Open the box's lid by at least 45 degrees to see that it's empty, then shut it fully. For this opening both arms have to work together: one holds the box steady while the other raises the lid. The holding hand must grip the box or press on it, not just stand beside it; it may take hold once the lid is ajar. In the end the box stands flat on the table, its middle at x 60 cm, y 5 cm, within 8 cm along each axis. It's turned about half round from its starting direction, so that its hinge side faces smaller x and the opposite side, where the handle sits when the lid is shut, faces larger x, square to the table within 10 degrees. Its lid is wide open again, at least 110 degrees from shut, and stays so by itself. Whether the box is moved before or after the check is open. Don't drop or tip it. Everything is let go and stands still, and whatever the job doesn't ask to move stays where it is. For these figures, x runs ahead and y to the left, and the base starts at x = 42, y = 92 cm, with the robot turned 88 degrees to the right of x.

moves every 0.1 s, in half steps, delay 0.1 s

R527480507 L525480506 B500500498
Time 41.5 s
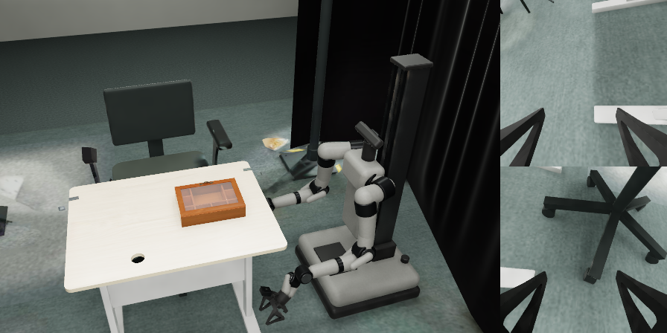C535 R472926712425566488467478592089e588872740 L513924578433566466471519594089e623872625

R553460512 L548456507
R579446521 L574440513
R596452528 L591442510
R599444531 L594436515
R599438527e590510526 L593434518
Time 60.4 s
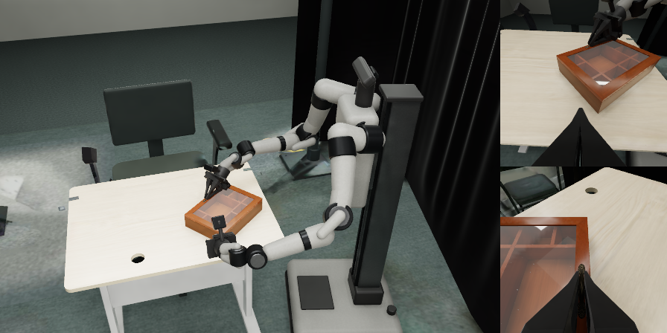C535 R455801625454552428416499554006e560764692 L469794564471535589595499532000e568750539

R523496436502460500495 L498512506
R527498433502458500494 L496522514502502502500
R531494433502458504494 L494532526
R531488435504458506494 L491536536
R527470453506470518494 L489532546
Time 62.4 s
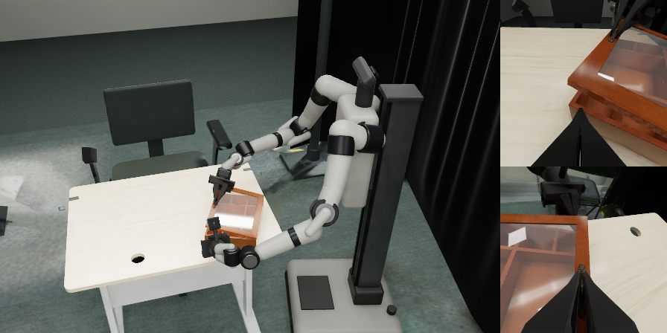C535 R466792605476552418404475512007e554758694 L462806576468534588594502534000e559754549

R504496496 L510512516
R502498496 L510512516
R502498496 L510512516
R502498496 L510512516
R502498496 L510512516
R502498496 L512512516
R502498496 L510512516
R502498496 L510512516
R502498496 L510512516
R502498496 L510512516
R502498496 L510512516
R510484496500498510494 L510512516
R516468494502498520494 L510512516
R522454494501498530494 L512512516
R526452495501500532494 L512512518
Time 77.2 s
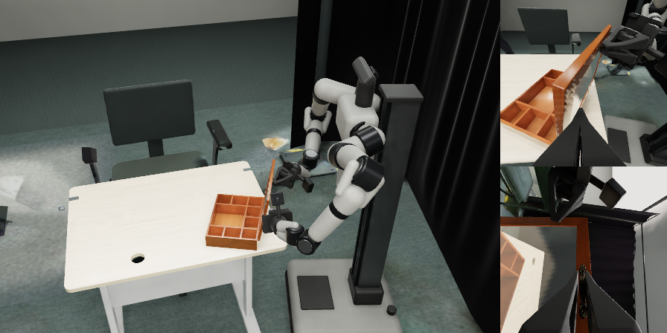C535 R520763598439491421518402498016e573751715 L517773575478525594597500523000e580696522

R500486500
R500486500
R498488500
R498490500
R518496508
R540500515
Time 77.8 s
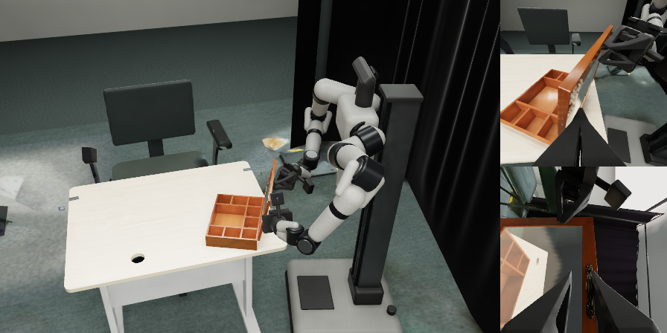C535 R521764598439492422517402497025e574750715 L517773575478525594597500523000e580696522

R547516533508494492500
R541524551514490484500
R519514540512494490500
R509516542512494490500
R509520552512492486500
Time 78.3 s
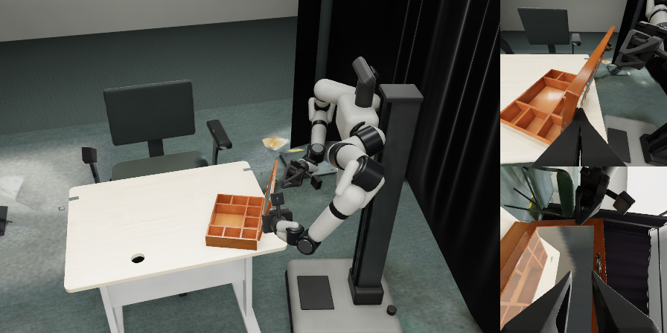C535 R530769606441504419509401489025e578740723 L517773575478525594597500523000e580696522

R507526564516492484500
R505528564516492484500
R505524562516490484500
R501522562516492486500
R495520566516492486500 L514502498
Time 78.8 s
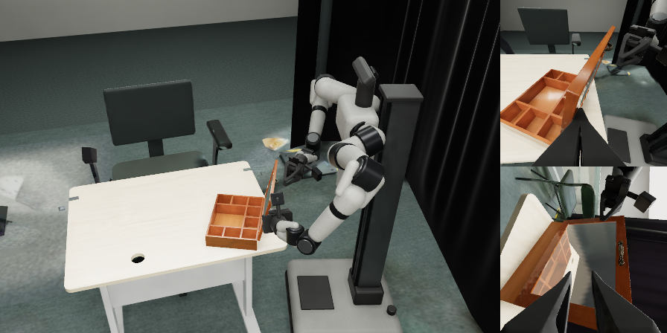C535 R532778621450525417494403475025e580724730 L517773575478525594597500523000e580696522

R491516568516490486500 L526508497
R487516566516492488500 L532508497
R475508564516492486500 L536512497
R465508567518492482500e496438498 L540516497
R457502565518492486500 L540518497
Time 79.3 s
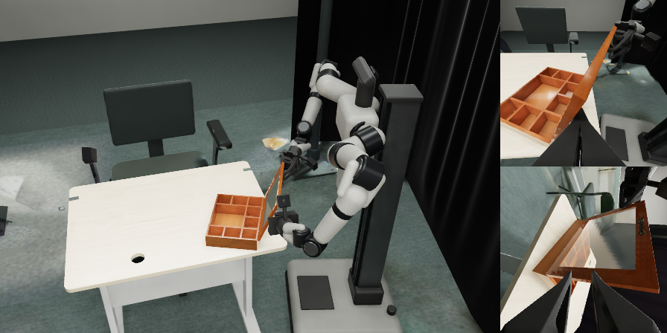C535 R530782635461542418482409462025e581709732 L523775574478525594597500523000e580696522

R449494555518492486500 L540526495
R445488547518492484500 L542530493
R445484543516492486500 L538530493
R443482541514492488500 L540536493
R441482539512492488500 L540542495
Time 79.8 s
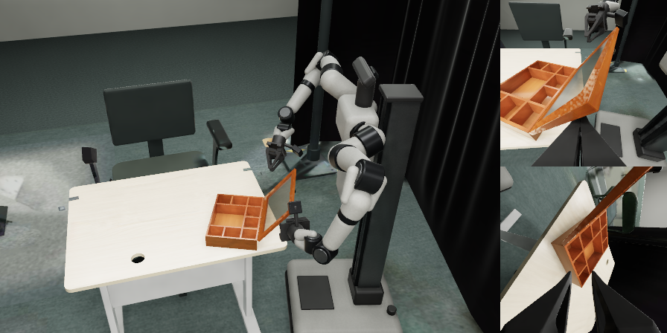C535 R519781649474559424473420447025e580700732 L533782574478525594597500522000e582699521

R453484529508496494500 L532536495
R478488510 L528540497
R498494498 L530548497
R498496498 L534562497
L530564499
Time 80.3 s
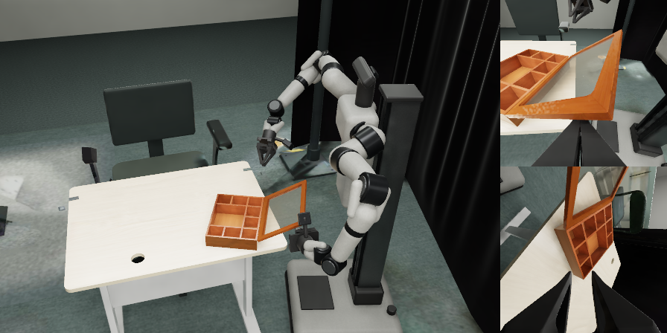C535 R512779654478564426472424442025e577699731 L541794572478526594597500523000e586709520

L520558500
L514554500
L510542502
L508536502
L506530502
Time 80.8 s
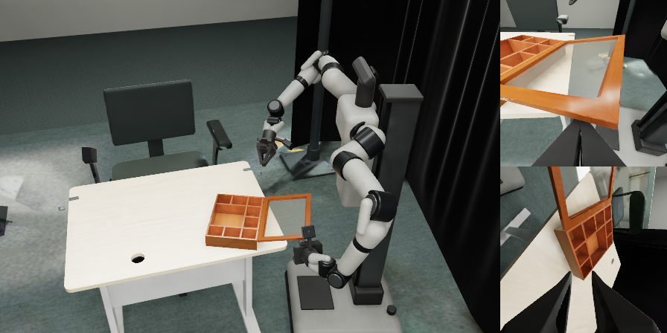C535 R512779653479564426471423442025e577699731 L544807572477525594597500524000e593724519

L504528502
L506518490
L508508478
L511502462
L509496460
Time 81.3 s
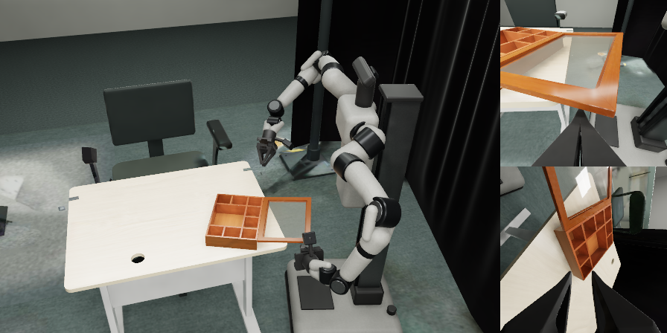C535 R512779653479564426471423442025e577699731 L546812569478525594597500523000e597730520

L511496466
L510498482
L508496484
L508494482
L508496478
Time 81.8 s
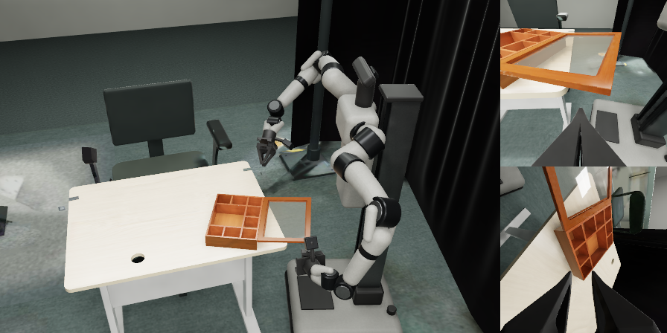C535 R512779653479564426471423442025e577699731 L546811563477524594597500523000e597730520

L512496482
L510496484
L510496484
L510496484
L510496490
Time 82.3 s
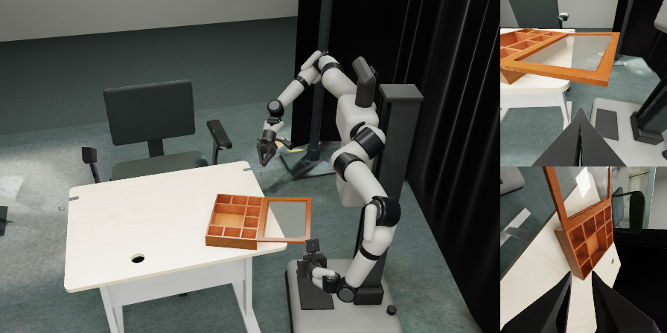C535 R512779653479564426471423442025e577699731 L547810559477525594597500524000e597729520

L508500494
L506500498
L506500498
L506500498
L506500498
L504500498
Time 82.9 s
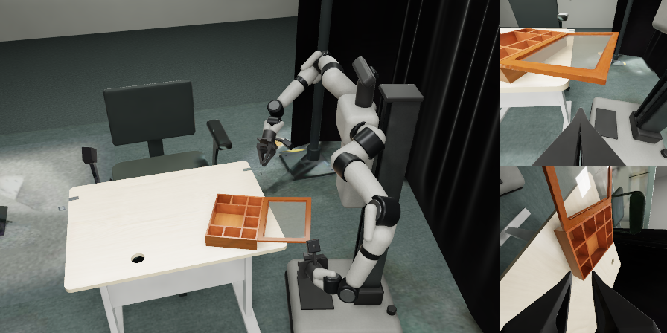C535 R512779653479564426471423442025e577699731 L547810559477525594597500523000e596728520

hold
hold
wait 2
L490470504
L478444508
L454418513496504502500
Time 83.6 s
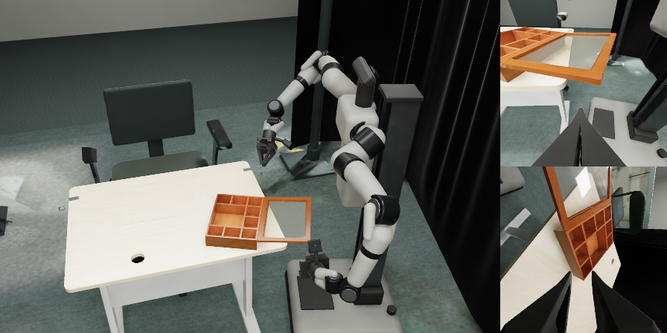C535 R512779653479564426471423442025e577699731 L549808559478525594597498523000e595725520

L438408511490506504500
L434426518484506504514
L435452525482506500505
L443464531482510500500
L439474535482510502500
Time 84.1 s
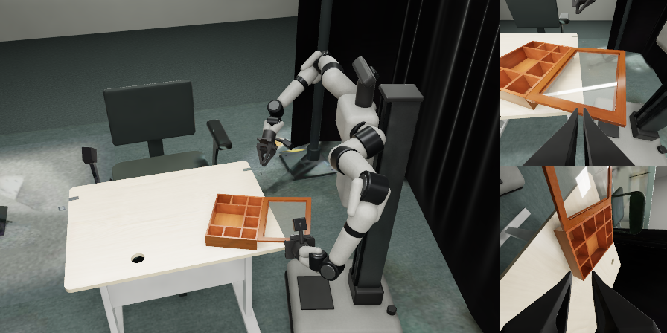C535 R512779653479564426471423442025e577699731 L535792564482533593598500519003e585707520

L433480537480508502507
L435486541482508502508
L437492541484510502511
L435498541484508502509
L443502545484508500505
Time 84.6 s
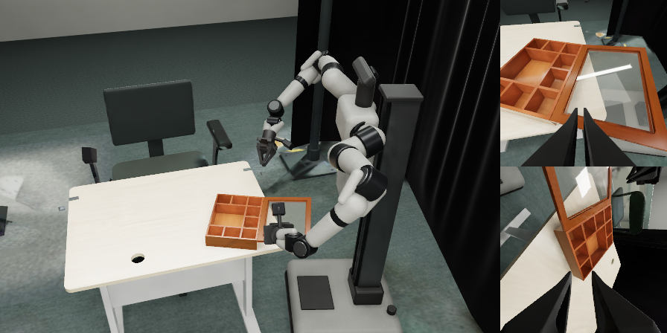C535 R512779653479564426471423442025e577699731 L519789572488547587599503513009e584705520

L445502547484510500510
L451508545486510498510
L469506531494504500507
L463504535496500500500
L447504537486504500510
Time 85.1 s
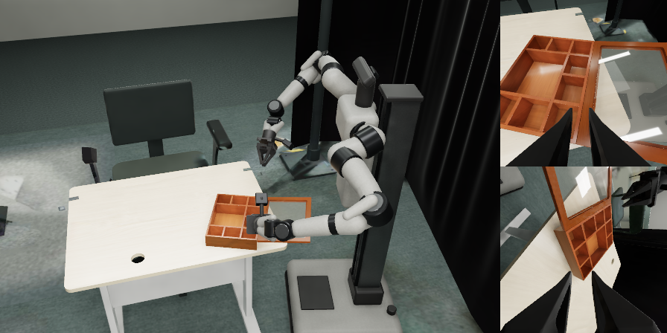C535 R512779653479564426471423442025e577699731 L508792581494558582600502506020e590727520

L421484546486506506509
L417480540484508508506
L421488538484506506508
L425492542484506504508
L427492542484506504505
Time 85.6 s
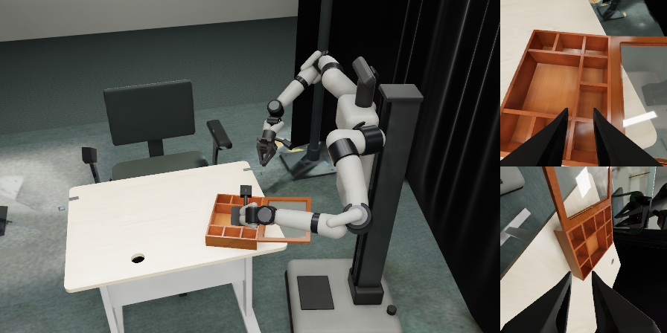C535 R512779653479564426471423442025e577699731 L494794591500568573600501498032e580742529

L427490542484508504505
L427490540482508504505
L429492540484506502500
L431492542486506502500
L437492539488504502500
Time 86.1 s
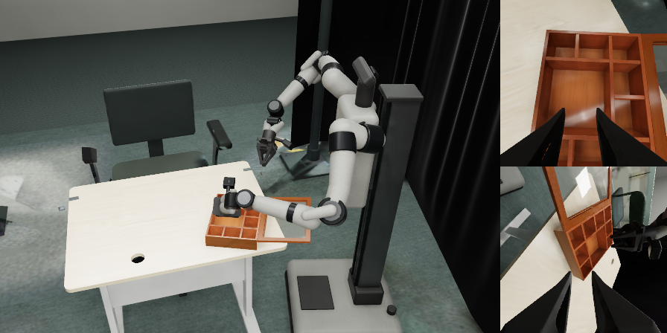C535 R512779653479564426471423442025e577699731 L478796601505578563600500491038e563745540

L447490533490504502500
L457490525492502502500
L464494519494500502500
L472494517e474480519
L478494514e478478514
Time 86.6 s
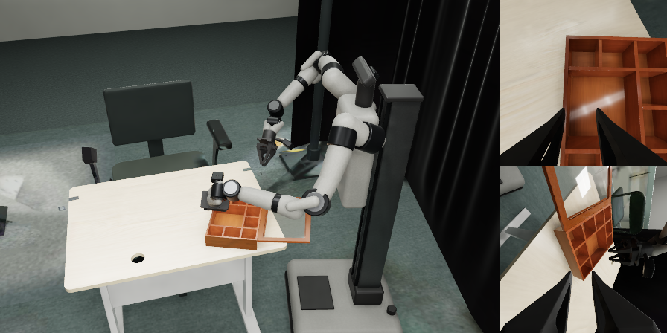C535 R512779653479564426471423442025e577699731 L469797607507582557599499489038e552744550

L476490509
L476488511
L480492514
L480494510
L480494508
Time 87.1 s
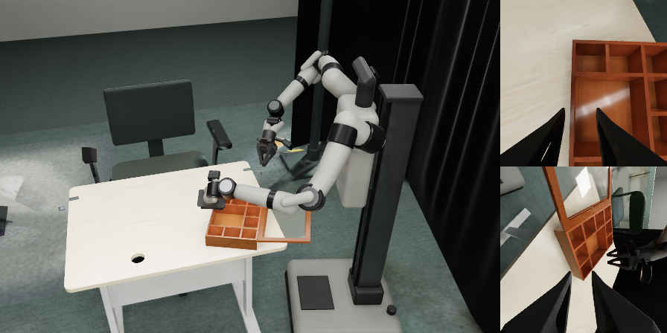C535 R512779653479564426471423442025e577699731 L466797610508582557599498489038e548742553

L486492504
L490490502e494486500
L490490498e496486498
L490490498
L492492496
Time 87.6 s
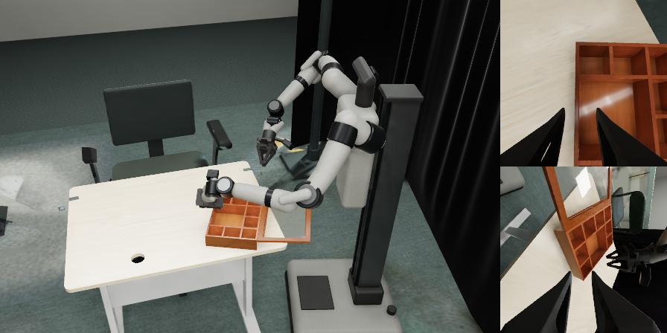C535 R512779653479564426471423442025e577699731 L464797611508582557599498488038e547740554

L492494496
L494494498
L496494498
L496496498
hold
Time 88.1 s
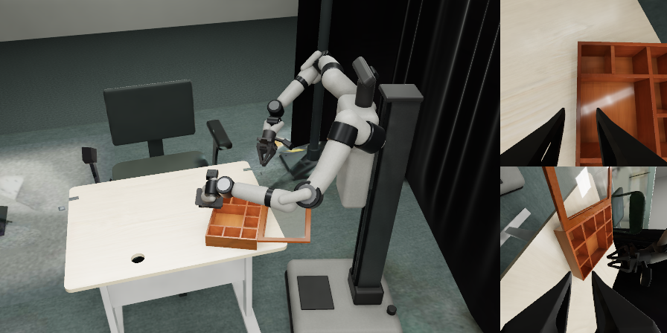C535 R512779653479564426471423442025e577699731 L464797611507582557599499489038e546740554

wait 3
L498516508
L498530514500502500500
L500540520
L502536522
L504530518
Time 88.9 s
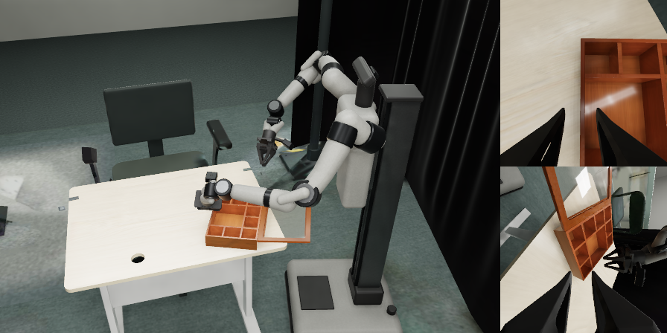C535 R512779653479564426471423442025e577699731 L462801612507582556599500488038e545741557

L504526512
L504524510
L504522510
L504520510
L504512508
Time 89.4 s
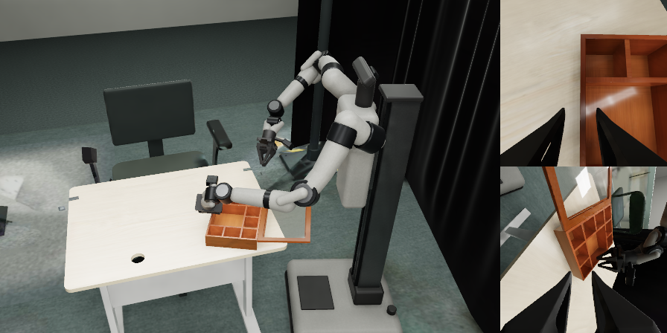C535 R512779653479564426471423442025e577699731 L463807615507582556599500488038e545743560

L504512508
L504514506
L504518508
L506514508
L504508506500502500461
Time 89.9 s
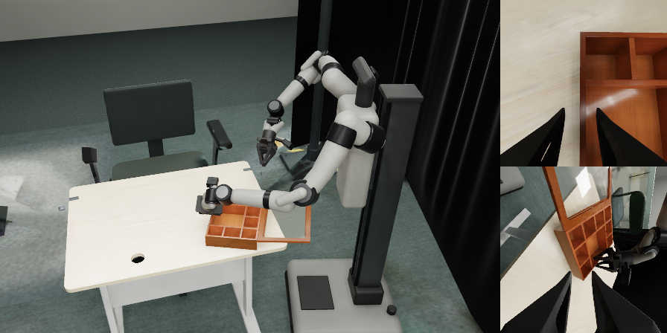C535 R512779653479564426471423442025e577699731 L463809616507582556599500488038e544744562

L502504502500502500461
L502504502500500500474
L502502502500500500494
L502502500500500500494
L502502500500500500494
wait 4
L492502492500492500494
L482500482500484500494
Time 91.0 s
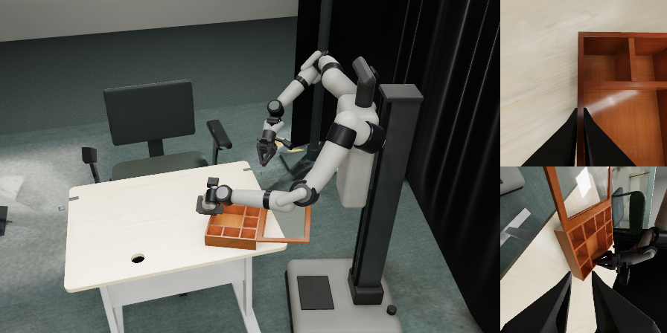C535 R512779653479564426471423442025e577699731 L463810617507582557599500487007e544745562

L471498469500472500494
L465496461500466498493
L461498455500464498493
L461498453502462498493
L463498453502460500493
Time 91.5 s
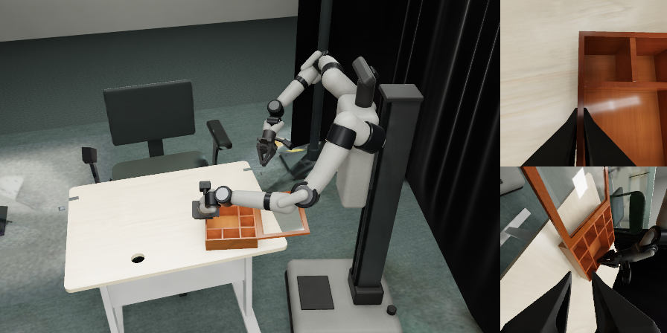C535 R512779653479564426471423442025e577699731 L455810609493582556599501511007e545745561

L465496455502460500493
L471500455500462498493
L471496455502462498493
L473496457502460498493
L475498459502460498493
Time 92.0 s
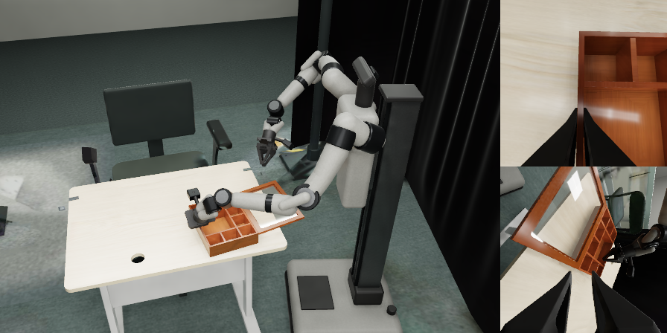C535 R512779653479564426471423442025e577699731 L447810597474582551590501544007e546747561

L477498461502462498493
L479496466502462500493
L481496464502462500493
L485500466502462498493
L485496468504462500493
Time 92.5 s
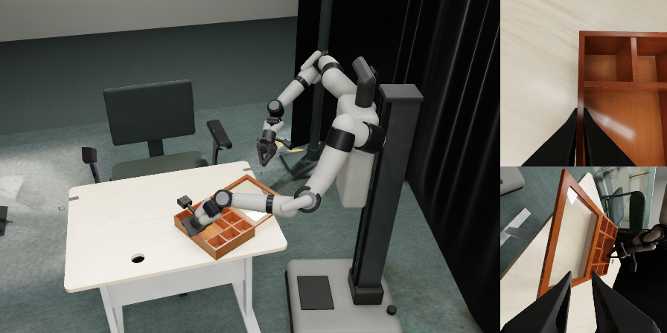C535 R512779653479564426471423442025e577699731 L441810586459583539570502571007e547750562

L487496470504462500493
L491500472504462498493
L491496476504464498493
L493496476504464500493
L493496476502462500493
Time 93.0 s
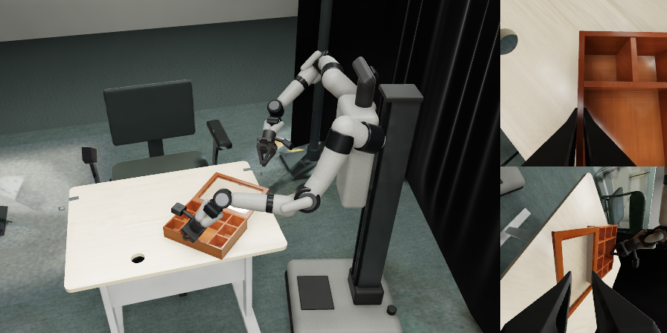C535 R512779653479564426471423442025e577699731 L438810577448582523543502590007e547753567

L496498478502462500493
L494496484504464500493
L496498484504464500493
L496496486504466500493
L496496498504478500493
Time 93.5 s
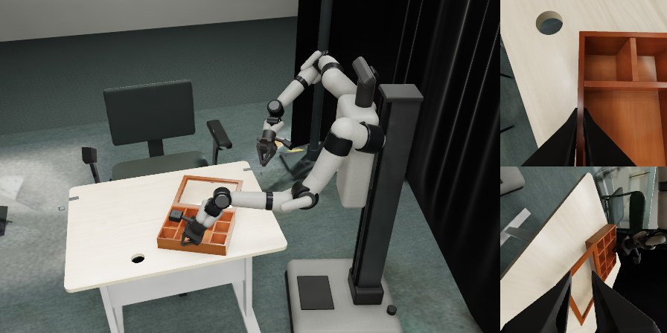C535 R512779653479564426471423442025e577699731 L437810569443582505511501599007e546756576

L498496498504480498493
L498496492502476498494
L498496492502476500494
L498496494502476500494
L498498492502474500494
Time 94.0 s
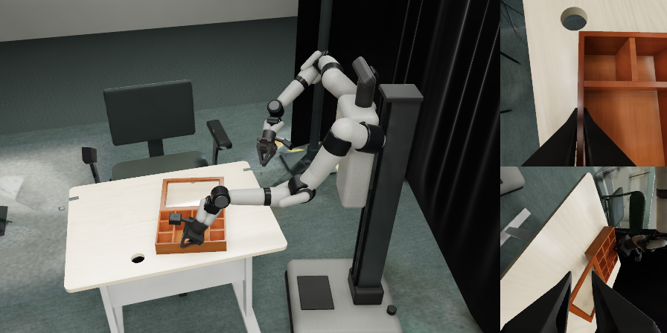C535 R512779653479564426471423442025e577699731 L437810567443582494490500600007e544755584

L498498496502476500494
L498498500502480500494
L498498502502490500494
L498498504
L496498504
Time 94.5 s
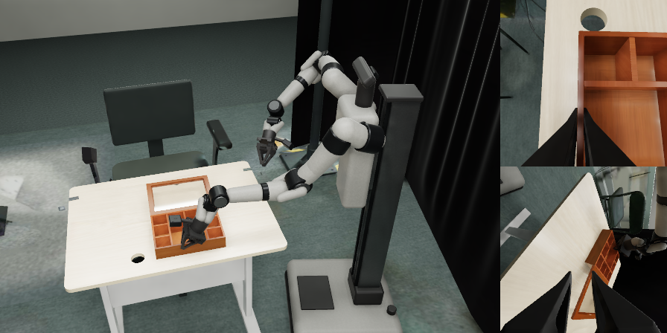C535 R512779653479564426471423442025e577699731 L438810565445582485474500597007e542753589

L496498502
hold
L498498502
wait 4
L500498502500500500528
L500498500500500500528
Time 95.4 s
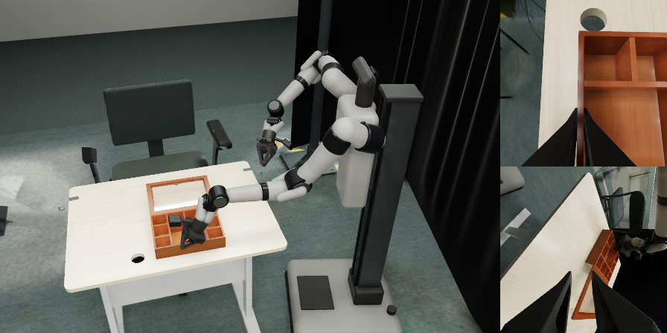C535 R512779653479564426471423442025e577699731 L437810565445582485474500597009e542753589

L500498500500500500523
L498496500500500500505
L498496502
hold
L498496500
